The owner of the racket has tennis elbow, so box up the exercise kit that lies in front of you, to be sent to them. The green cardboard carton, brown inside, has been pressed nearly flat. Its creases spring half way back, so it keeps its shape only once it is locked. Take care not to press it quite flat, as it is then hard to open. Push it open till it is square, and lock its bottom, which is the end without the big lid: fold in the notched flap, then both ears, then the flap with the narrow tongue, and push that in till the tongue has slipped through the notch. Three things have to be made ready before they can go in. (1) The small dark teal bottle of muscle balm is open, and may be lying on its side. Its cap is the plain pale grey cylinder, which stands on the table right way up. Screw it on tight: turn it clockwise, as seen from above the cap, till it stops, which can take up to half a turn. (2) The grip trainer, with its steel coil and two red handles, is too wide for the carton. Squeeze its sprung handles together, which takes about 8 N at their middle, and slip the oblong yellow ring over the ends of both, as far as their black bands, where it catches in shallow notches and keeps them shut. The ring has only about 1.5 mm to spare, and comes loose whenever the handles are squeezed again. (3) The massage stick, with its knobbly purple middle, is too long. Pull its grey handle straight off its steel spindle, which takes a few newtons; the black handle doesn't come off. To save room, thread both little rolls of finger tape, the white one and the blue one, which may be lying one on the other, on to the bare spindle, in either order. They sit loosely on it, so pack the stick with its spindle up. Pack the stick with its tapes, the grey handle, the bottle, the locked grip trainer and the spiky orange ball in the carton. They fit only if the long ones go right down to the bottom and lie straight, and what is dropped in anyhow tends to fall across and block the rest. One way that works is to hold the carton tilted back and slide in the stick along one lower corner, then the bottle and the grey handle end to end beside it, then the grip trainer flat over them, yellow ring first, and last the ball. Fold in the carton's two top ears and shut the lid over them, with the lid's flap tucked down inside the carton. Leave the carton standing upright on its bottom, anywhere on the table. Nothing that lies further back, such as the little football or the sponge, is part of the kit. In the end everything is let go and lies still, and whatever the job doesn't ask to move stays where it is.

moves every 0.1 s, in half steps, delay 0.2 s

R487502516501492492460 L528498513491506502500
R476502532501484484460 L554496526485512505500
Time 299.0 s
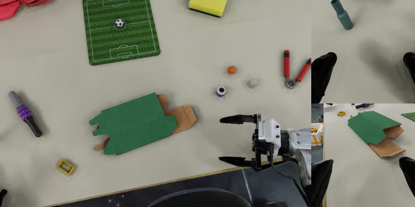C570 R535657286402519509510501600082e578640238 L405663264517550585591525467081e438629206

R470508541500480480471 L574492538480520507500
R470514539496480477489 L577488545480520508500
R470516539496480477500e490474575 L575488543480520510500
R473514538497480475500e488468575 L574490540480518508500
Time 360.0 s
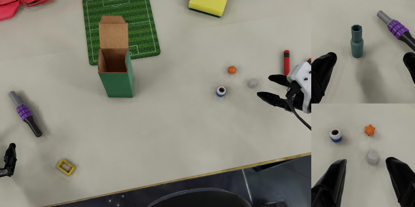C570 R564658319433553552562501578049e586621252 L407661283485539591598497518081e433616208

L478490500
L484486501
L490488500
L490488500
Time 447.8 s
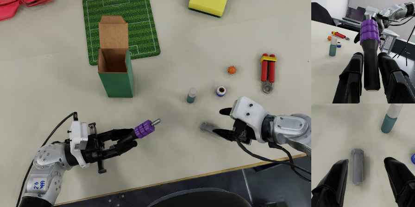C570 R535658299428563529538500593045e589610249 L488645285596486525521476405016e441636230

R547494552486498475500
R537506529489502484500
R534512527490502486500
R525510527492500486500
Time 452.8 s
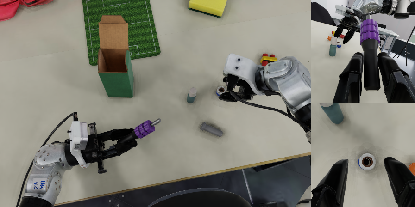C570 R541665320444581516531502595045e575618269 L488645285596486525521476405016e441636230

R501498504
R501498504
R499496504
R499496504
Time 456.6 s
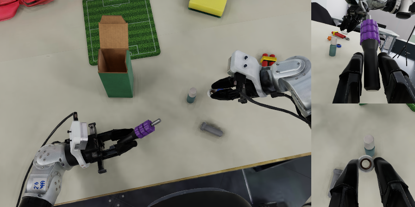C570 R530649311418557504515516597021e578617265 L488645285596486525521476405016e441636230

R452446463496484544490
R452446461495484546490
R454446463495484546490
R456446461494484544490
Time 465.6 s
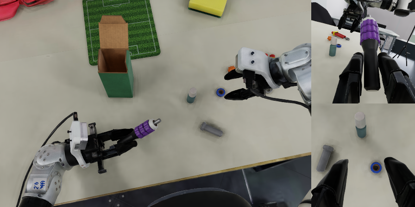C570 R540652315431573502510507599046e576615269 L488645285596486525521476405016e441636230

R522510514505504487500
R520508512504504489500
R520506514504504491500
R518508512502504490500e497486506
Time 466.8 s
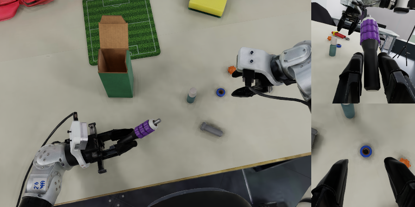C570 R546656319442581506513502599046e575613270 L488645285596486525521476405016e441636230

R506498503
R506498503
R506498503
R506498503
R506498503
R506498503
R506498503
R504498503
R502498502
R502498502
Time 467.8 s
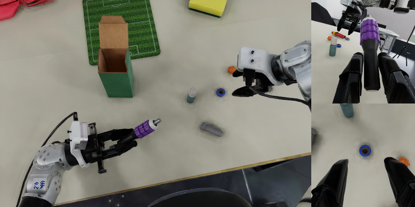C570 R546656319442581506514502599046e575613270 L488645285596486525521476405016e441636230

hold
hold
R502498500
R502498500
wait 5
R493520503
R485538505
R485542505
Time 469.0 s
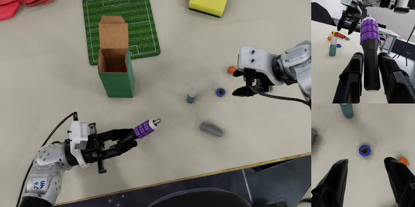C570 R546656319442581507515502599046e574613270 L488645285596486525521476405016e441636230

R489538504
R493532503
R494530501
R496522501
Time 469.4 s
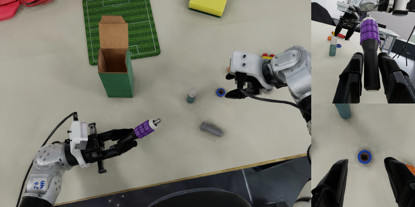C570 R543663320441581507515502599046e572616271 L488645285596486525521476405016e441636230

R496520499
R496518499
R494520499
R494520501
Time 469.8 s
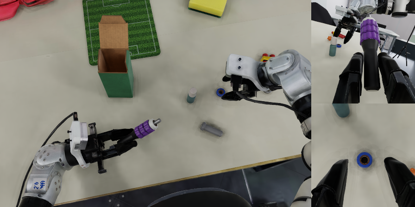C570 R542666320441581507515502599046e571618272 L488645285596486525521476405016e441636230

R496518499
R498512500
R500508498
R500506498
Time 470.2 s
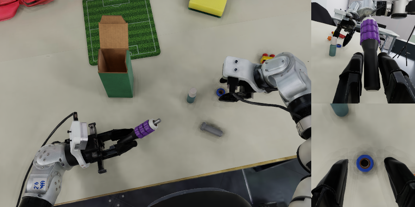C570 R541668320442581507515502599046e570619272 L488645285596486525521476405016e441636230

R500504498
R500504498
R498504498
R498504498
R498504498
R500504498
R500504498
R500504498
R500504498
R500504498
R500504498
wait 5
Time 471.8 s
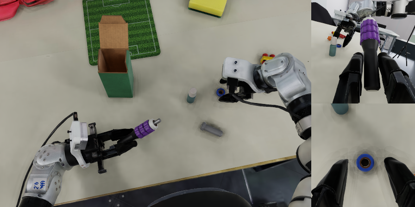C570 R541669320442581507515502599046e570619272 L488645285596486525521476405016e441636230

hold
R500500500500500500460
R500500500500500500460
R500500500500500500469
R500500500500500500480
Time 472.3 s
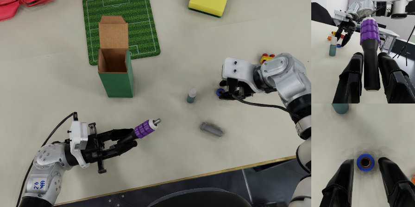C570 R541669320442581507515502599026e570619272 L488645285596486525521476405016e441636230

R500500500500500500480
R500500500500500500480
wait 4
R489460492498498510490
R481420484495496517490
R460410472492492533490
R447424466490490543490
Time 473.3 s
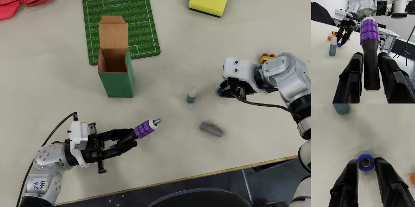C570 R541666319441581506514503599021e571618272 L488645285596486525521476405016e441636230

R442434461491490549490
R446436461491490549490
R446432461491490549490
R446430463491490549490
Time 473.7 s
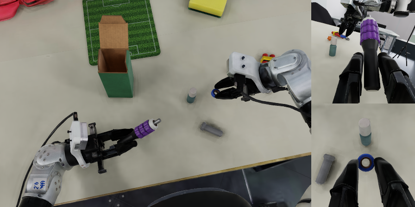C570 R534655313424565498508512599021e575616269 L488645285596486525521476405016e441636230

R448432462491490549490
R450432462491490549490
R450430462491490549490
R450428462493490550490
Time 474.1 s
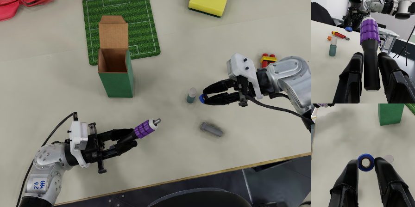C570 R525645305409539489497521598021e577618266 L488645285596486525521476405016e441636230

R450430460493490550490
R450430460491490549490
R457448470493492537490
R466466477497494526490
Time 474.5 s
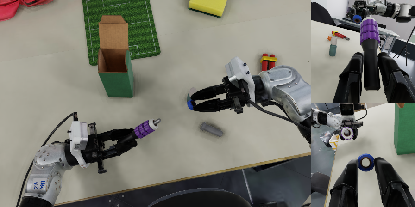C570 R516635298402512481485525596021e577622265 L488645285596486525521476405016e441636230

R474480485499498518490
R478484488499498514490
R482484488500498512490
R484486489500498510490
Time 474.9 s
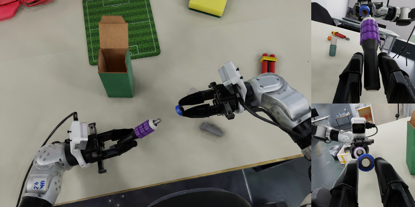C570 R511632295402500479480525595021e576625264 L488645285596486525521476405016e441636230

R486488489500498510490
R485488491500498510490
R487488492500498508490
R493490495
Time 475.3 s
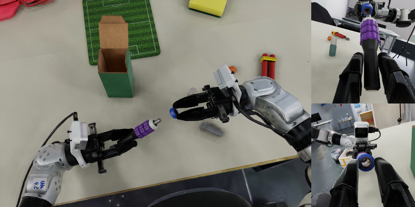C570 R508632294403496478478525594021e576626264 L488645285596486525521476405016e441636230

R496492497
R498492498
R500492498
R500492498
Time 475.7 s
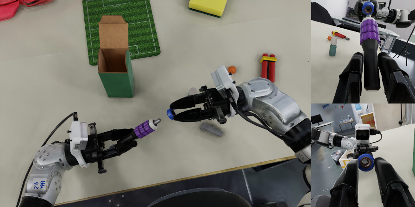C570 R507631293403495478477524594021e575627264 L488645285596486525521476405016e441636230

R500492498
R500492498
R500494498
R500494498
R500494500
R500494500
R500494500
R500494500
R500494500
R500494500
R500496500
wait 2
R494502497
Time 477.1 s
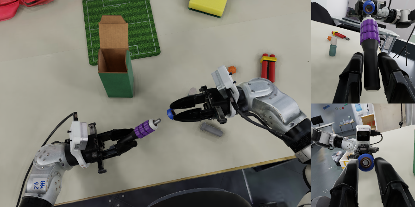C570 R507631293403494477477524594021e575627264 L488645285596486525521476405016e441636230

R491506496
R489508496
R489512496
R487516493500502498490
R487516493
R491512494
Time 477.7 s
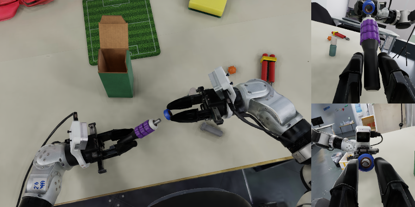C570 R505631293403493478477524594021e574628264 L488645285596486525521476405016e441636230

R494506497
R498506498
R499504496
R499504496
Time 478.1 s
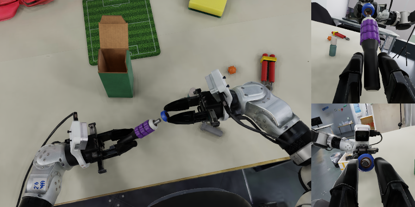C570 R504632292402493479478523595021e574629264 L488645285596486525521476405016e441636230

R499504496
R498506498
R498506498
R498506498
R498504498
R500504498
hold
hold
hold
R500504498
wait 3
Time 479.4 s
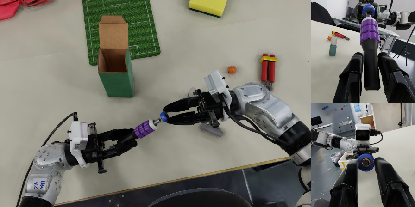C570 R504633292403493479478523595021e574629264 L488645285596486525521476405016e441636230

hold
R500502500
R500504500
R496506497
R491508496
R488508498
R487508495
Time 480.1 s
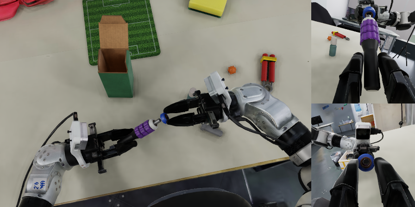C570 R504634292403494479478524595021e574629264 L488645285596486525521476405016e441636230

R487508495
R487510495
R491508496
R494504497
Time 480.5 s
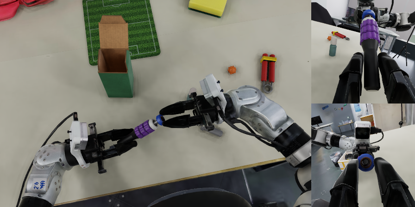C570 R502635291403493479478523595021e573630264 L488645285596486525521476405016e441636230

hold
hold
hold
hold
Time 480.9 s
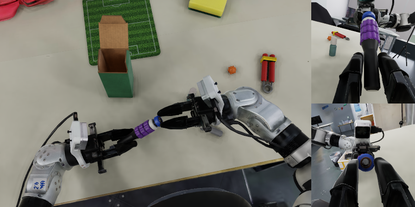C570 R501635291403494479478523595021e573631264 L488646285596486525521476405016e441636230

R494504497
R491508496
R493506497
R496502499
hold
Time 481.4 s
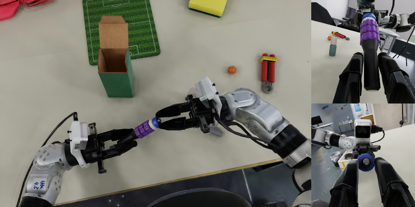C570 R500636290403494479478523595021e572631264 L488646285596486525521476405016e441636230

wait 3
R498502500500500498526
R498502498500500500526
R498500498500500500520
R502496502
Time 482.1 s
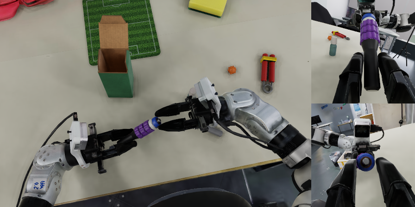C570 R500636290402494479478524595034e572631264 L488646285596486525521475405016e441636230

R502496502
R502496502
R502496502
R502496502
R502496502
R498500502505496485500
R492504499508492469500
R487510495510490459500
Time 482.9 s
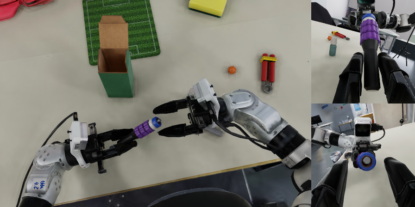C570 R499637290402495478478524595045e572631264 L488646285596486525521476405016e441636230

R487514492508490457500
R489516492508490455500
R489516494509490453500
R491518494507490452500
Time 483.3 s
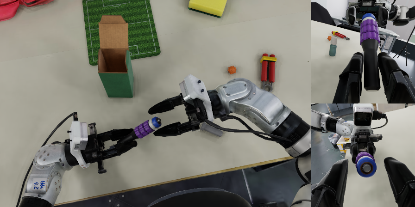C570 R497637289406519473477522595045e571624269 L488646285596486525521476405016e441636230

R493518497507492452500
R496514499504496470500
R496514499504496470500
R494512499507494465500
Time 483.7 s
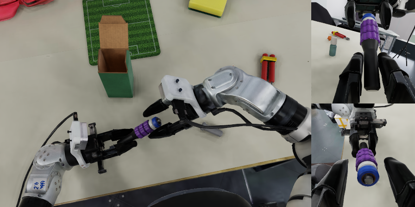C570 R495639288417547468477523595045e566616275 L488646285596486525521476405016e441636230

R490510500510492457500
R493516503508494455500
R499514506504498468500
R505510507501502484500
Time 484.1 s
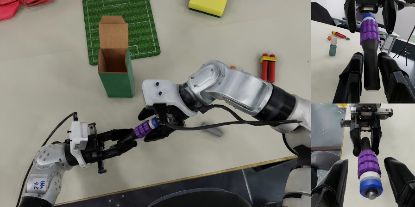C570 R492640287432565467476523594045e561611279 L488646285596486525521476405016e441636230

R506504509499504496500
R501498506
R500496508
R500496508
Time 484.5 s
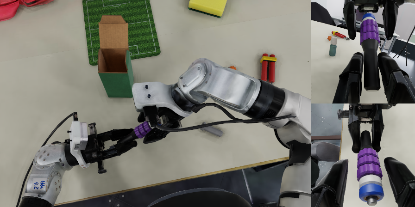C570 R493641286437570466477525594045e558609280 L488646285596486525521476405016e441636230

R500496508
R500496508
R500496508
R500496508
R499498508
R500498508
R499496506
R499496504
R499496504
R499496506
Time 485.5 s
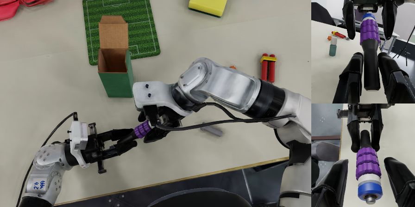C570 R493641287437570466477525594045e558609280 L488646285596486525521476405016e441636230

R499496506
R499496506
R499496504
R499496504
R499496504
R499496506
R499496506
R499496506
R499496504
R499496504502502500460
R500496502502500500460
R499496504502502500470
R499496504502500500475
R499496504502500500475
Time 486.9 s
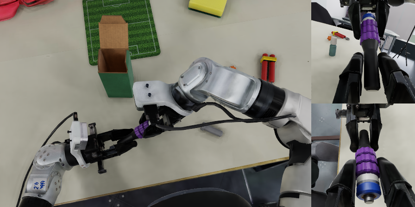C570 R493641287437570467478525594026e558609280 L488646285596486525521476405016e441636230

R499496504502500500475
R500496502
R500496502
hold
R500496502
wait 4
L500500500500500500540
L500502500500500502540
L500502500500500502540
L500500500500500500538
L500500500500500500524
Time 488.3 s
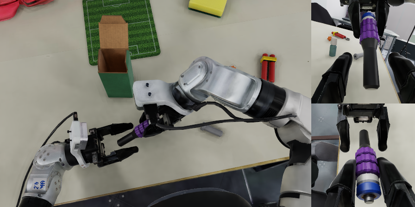C570 R493641288437570467478524595026e558608280 L488645285596486525521476405057e441636230

L500500500502500500510
hold
hold
hold
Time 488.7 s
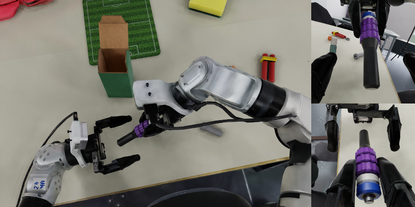C570 R493641288437570467478524595026e558608280 L488645285596486525521476405081e441636230

hold
L479510492
L456520486
L440526483
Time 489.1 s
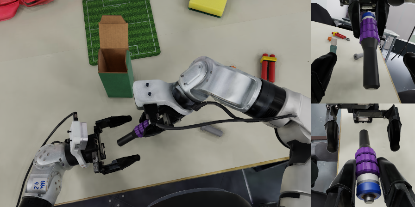C570 R493641288437570467478524595026e558608280 L488645284596486524521477405081e441636230

L434524484
R523486508 L456516498497488504500
R547470519 L477512514497478506500
R564460526 L494506521497474507500
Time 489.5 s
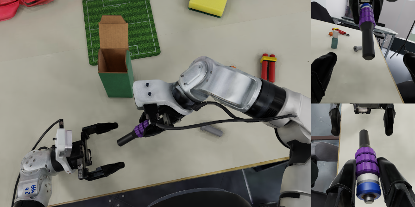C570 R494640288437570467478524594026e559607280 L479650282596487526522477405081e441636229

R565458524 L497502526499472508500
R567460523 L498504524498472510500
R567462523 L500504524498472510500
R542478516 L499504528497468514500
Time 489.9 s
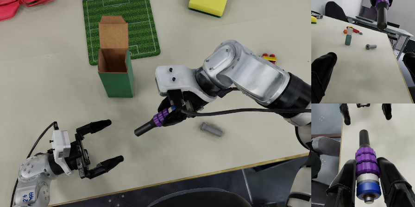C570 R505632292436570468478524595026e565603278 L478651286591491542538476411081e440635226

R519492508 L500506533497462514500
R506502501 L500506535497460516500
L499506536497460516500
L499506536497460516500
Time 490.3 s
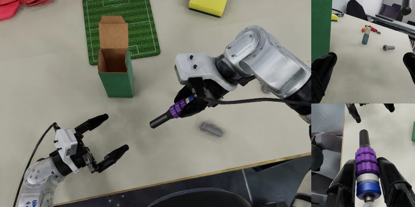C570 R510629294436570467477524594026e567601276 L479653292579499561559477422081e439635222

R504502503 L500510535495460515500
R504502503 L500512531495460515500
Re503488496 L503512529495460515500
Re503486496 L504512531495460513500
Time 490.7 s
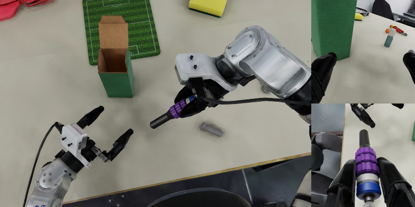C570 R511629294437570467477524594026e567600276 L478654299561507579578483440081e439635221

L504512531495460513500
R500504498 L504510531495460515500
L505510529495460515500
L505510527495464515500
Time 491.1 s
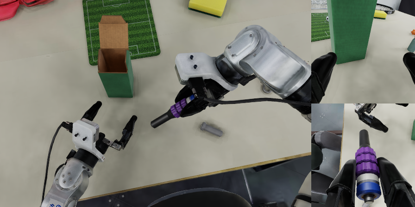C570 R511630294437571467477523595026e567599276 L478655305538513591592488463081e442638223

L504510523495470513500
L501510516496474511500
L502508509499484508500
L505504507499488508500
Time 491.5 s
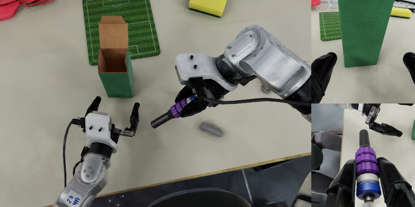C570 R511630294437570467477524594026e567599276 L478657311518518597598494483081e445641226

L504502511499486508500
L506504513499482508500
Re503488496 L504506513499482508500
Re503488496 L500508508499488508500
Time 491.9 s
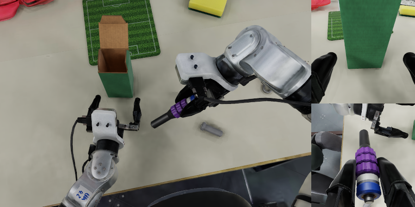C570 R511630294437570467478524594026e568599276 L478657313509518598600497491081e448643229

L502506502499494506500
R500504498 L502504498
L504500499
L506500499
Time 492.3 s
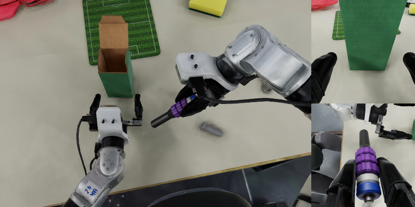C570 R511629294437570467478524595026e568597275 L478658314501519598600500499081e450644231

L506500499
L506500499
L506500499
L504500499
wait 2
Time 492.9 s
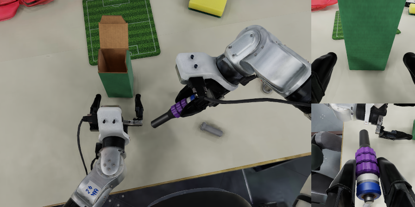C570 R511630294437570467478524595026e568597275 L478658314501519598600500499081e450644231

hold
L501508516
L500514533500502500500
L497516538
L496516532500502500500
